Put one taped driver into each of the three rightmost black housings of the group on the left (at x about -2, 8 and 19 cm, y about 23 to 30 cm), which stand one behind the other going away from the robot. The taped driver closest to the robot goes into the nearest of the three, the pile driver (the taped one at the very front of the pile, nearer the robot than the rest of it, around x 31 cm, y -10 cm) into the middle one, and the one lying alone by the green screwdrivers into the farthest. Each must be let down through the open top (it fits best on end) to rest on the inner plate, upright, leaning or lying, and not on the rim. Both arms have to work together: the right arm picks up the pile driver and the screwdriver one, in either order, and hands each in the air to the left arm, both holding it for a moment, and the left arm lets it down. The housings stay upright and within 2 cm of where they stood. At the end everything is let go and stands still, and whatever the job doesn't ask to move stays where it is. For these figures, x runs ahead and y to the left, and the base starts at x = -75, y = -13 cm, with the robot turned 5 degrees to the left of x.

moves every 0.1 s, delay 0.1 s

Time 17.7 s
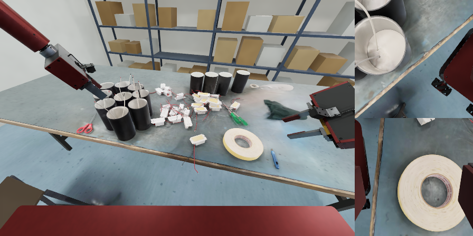C543 R588575320444577532519475595056e685525243 L429560351534590528559503419069e339512293 E500542

B518493508
B518493509
B518493508
B519493508
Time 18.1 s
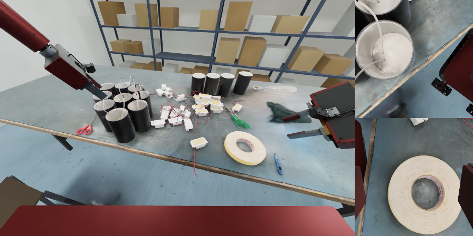C543 R592574321444577532519475595056e690524245 L433560352534590528559503420069e343511294 E500542

B519493509
B518493508
B518493508
B518493508
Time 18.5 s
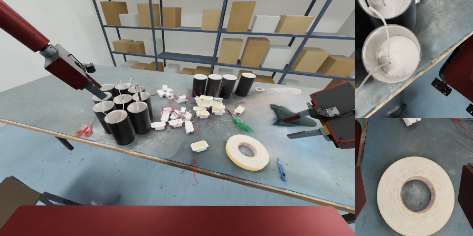C541 R590573318444577531518475595056e688522243 L430558348533590528560503420069e340509289 E500542

B518493508
B518493508
B518493508
B518493508
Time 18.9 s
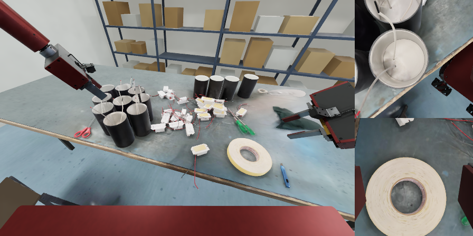C542 R591574324444577531518475595056e689524248 L431560353533590528560503420069e342511294 E500542

B518493508
B518493509
B518493508
B518494508
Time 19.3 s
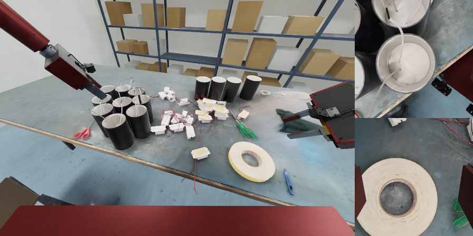C542 R593569318444577531518475595056e691519242 L433555349533590528560503420069e344506289 E500542

B518494509
B518493508
B518493508
B519493509
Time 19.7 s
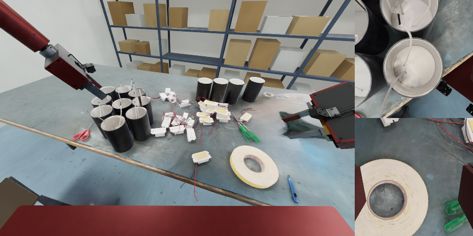C542 R591572318444577532519475595056e688521241 L431557350534590528559503419069e341508291 E500542

B519493508
B519493508
B518493508
B518493508
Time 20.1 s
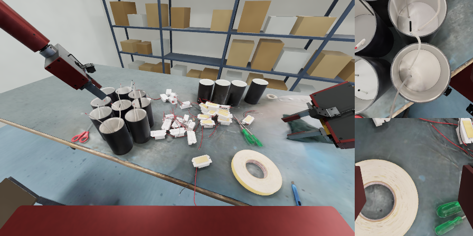C542 R589573320444577531518475595056e688522244 L430558349533590528560503420069e340509289 E500542

B518493508
B513495506
B509496504
hold
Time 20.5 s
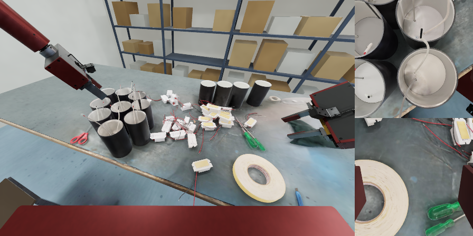C542 R588573317444577531518475595056e686522242 L429558347533590528560503420069e339509287 E500542

hold
hold
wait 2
R498501503499499500500 L506501497501501500500
R495502507 L512503495
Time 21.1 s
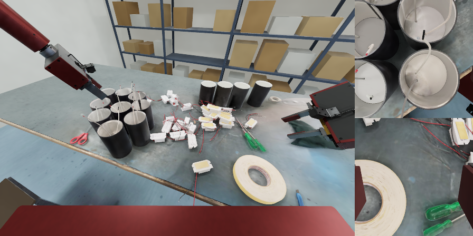C543 R590574318444577531518475595056e687522242 L431559348533590528560503420069e341510289 E500542

R489505516498498498500 L525508489500503499500
R484508522497497497500 L537512484500504498500
R480511528495497497500 L548515480501505497500
R477512533494496496500 L554517477502506497500
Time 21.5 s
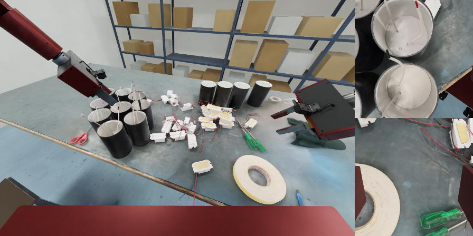C543 R584576327446580526514479597056e681515256 L446564341538589527555502417069e347507293 E500542

R475513534495496496500 L556519476501507497500
R475513534495496496500 L556519476501507497500
R476513534495496496500 L554521477501507497500
R475513534495496496500 L551523478501507497500
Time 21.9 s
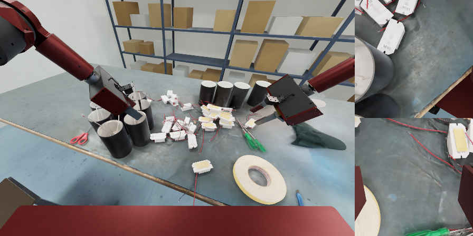C543 R575580340448584518509484598056e669509274 L467570333544586525549501413069e358504299 E500542

R475513534494496496500 L548527480501506497500e537491513
R475513533494496496500 L545530482502506497500e538493513
R475513533495496496500 L542532484502507497500
R475513533495495496500 L541533484501508497500
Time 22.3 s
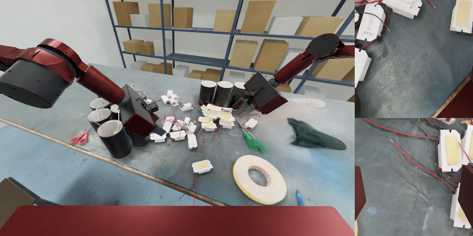C543 R565585355453588509503491600056e654509294 L487582325551583523541500409069e374502305 E500542

R476514532495496496500 L541534484501507497500
R476515531495497496500 L541534483501507497500
R477518527496497497500 L542533483502507497500
R478521522497497498500 L542533483501507497500
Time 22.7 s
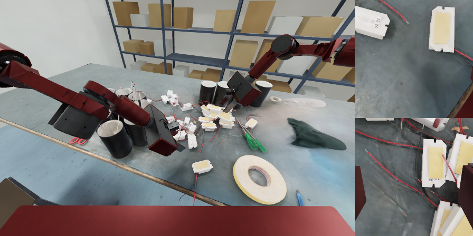C543 R555591369458591501497498600056e638514310 L505595319557580519532500405069e390506313 E500542

R482524517 L536530485501507497500
R484526512 L531526487501505497500
R486524510 L522518491501504498500
R488521508 L514512493e514511505
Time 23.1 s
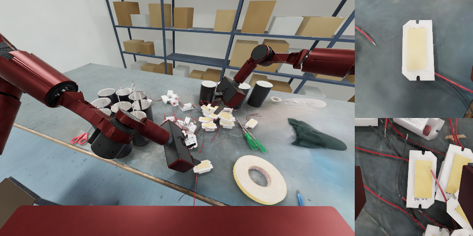C543 R548601375459591497495501600056e628522318 L519607312562577515523501403069e403518321 E500542

R492514505 L506505497e507502501
R495509503
R498504502
hold
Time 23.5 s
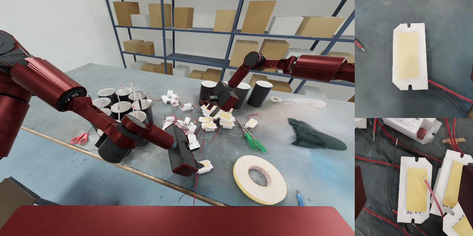C543 R545606378459591497495501600056e624526321 L521609311562577515522501402069e407521322 E500542

hold
hold
R499503500 L500505501
R497507500 L501510501
R495513499500502500500 L502520501499499500500
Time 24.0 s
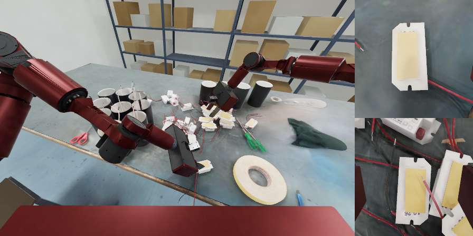C543 R545607378459591497495501600056e624526321 L522610311562577515522501402069e407523323 E500542

R494517500 L502528502
R494520500500502500500 L502532501
R494520499 L502532501499499500500
R494520499500502499500 L502524501
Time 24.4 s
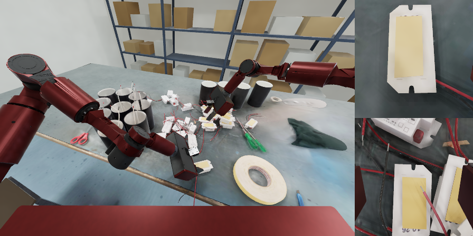C543 R542614378458591499498500600056e623529323 L522622312562577515523500403069e408534327 E500542

R493520499 L501516500500499500500
R493520499500502500500 L501507500
R494520499
R496515499
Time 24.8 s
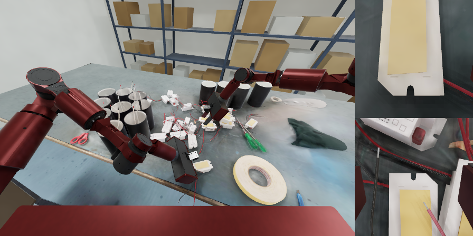C543 R539624378459591500501500600056e622533324 L523628312562577515525500403069e409542329 E500542

R497510500500501500500
R498505500
hold
hold
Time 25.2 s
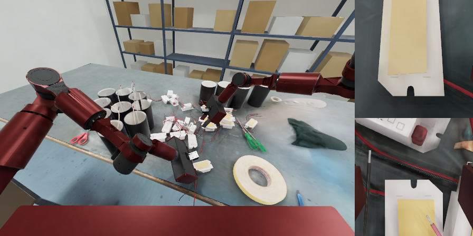C543 R538626378459591501502500600056e621535325 L523628312562577515525500403069e409542329 E500542

hold
R499503500 L502504501
R496506499 L504508501
R494510499 L507513501
R492513499 L509516502
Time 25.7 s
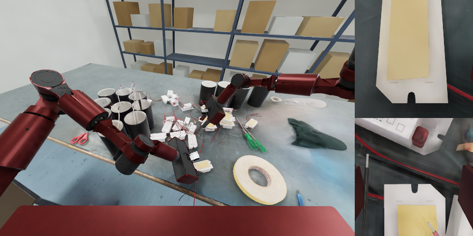C543 R537628377459591501502500600056e620536326 L524630313562577516525500403069e410544329 E500542

R492514498 L506512502500500500480
R492513498 L504508501500500500480
R497509499 L502504500500500500460
R501505500 L501501499500500500460
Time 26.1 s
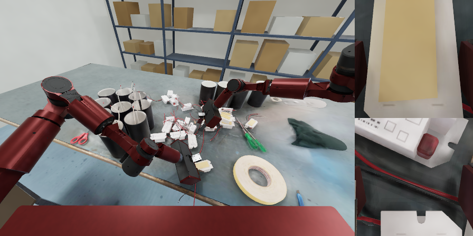C543 R534634377459591500501500600056e618539327 L527634314562577516525500403047e413549330 E500542

R506502500 L500499500500500500460
R509501500 L499498500500500500460
R507500498501497499500 L498485500500500500460
R503500495501493499500 L498473501
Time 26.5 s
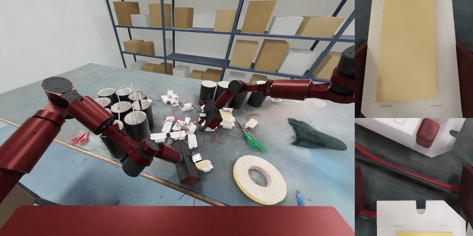C543 R536635377459591501501500600056e620540327 L526633314562577516525500403042e413546329 E500542

R501500492500488500500 L488463504500501502490
R501500490499485500500 L478459506499502505490
R501500495499490500500 L463459511499503510490
R501500500500496500500 L456466513500503513490
